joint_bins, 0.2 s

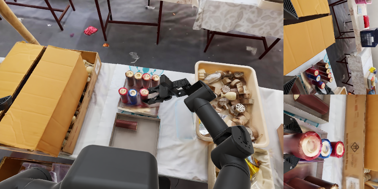R joints -55 -28 66 -61 -27 0 66, 499 14 84, -15 81 -56, 99 17 -1, 42. L joints 64 49 120 -135 84 76 -42, 266 435 446, 75 -32 -58, -39 -92 1, 108. Camera 99 -52 923, 44 9 -89, 20 -98 0

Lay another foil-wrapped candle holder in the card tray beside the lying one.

132 123 114 108 137 143 130 61 128 128 128 128 128 128 128 255
